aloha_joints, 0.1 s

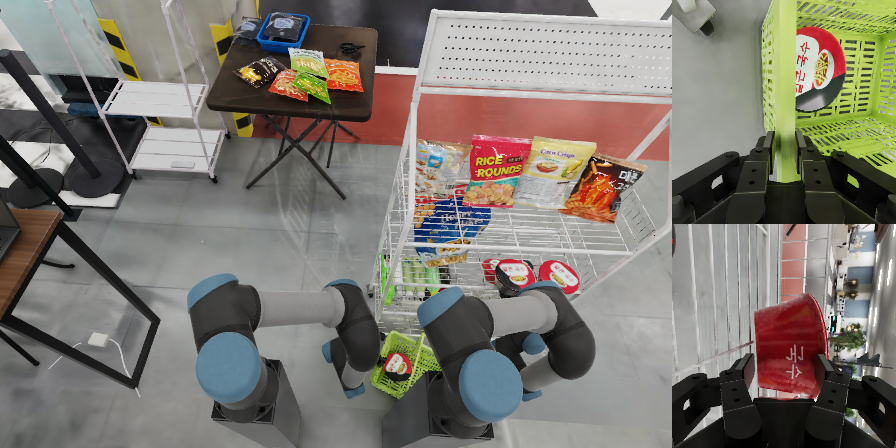R joints -248 28 57 -217 -25 224, 535 -626 453, 95 8 -31, 31 2 95, 53. L joints -244 40 53 -198 -106 -43, 256 -134 188, -15 -35 -93, -36 -85 38, 17. Camera -165 48 1849, 56 2 -83, 6 -100 2
[-4.264, 0.706, 0.925, -3.462, -1.854, -0.759, 0.20, -4.337, 0.496, 1.001, -3.791, -0.429, 3.917, 0.62]

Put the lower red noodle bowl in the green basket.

[-4.264, 0.706, 0.925, -3.462, -1.854, -0.759, 0.00, -4.338, 0.510, 0.979, -3.795, -0.422, 3.927, 0.70]
